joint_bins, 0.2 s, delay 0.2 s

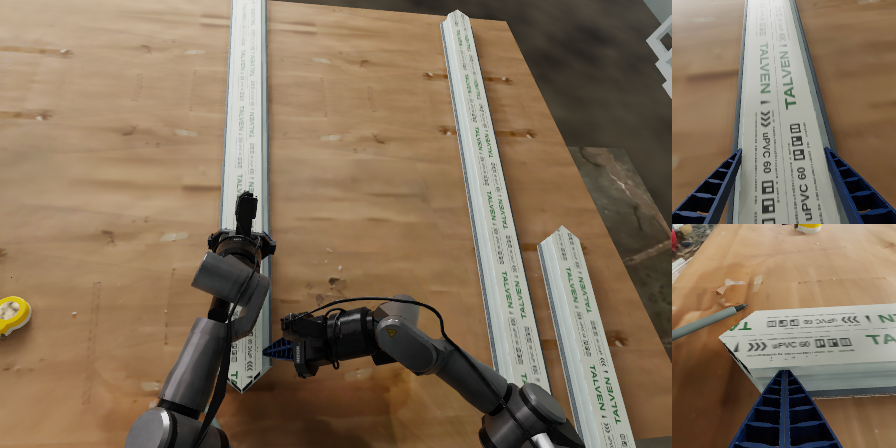R joints -61 -21 44 -73 93 -54 43, 419 176 32, 2 83 -56, 100 -3 -1, 0. L joints -62 35 -29 -57 -146 -48 -110, 693 226 38, 77 -4 -63, -8 -100 -4, 80. Camera 145 203 941, 53 -18 -83, -9 -98 15

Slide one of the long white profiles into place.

127 127 129 128 128 127 129 0 129 132 128 126 119 125 122 94
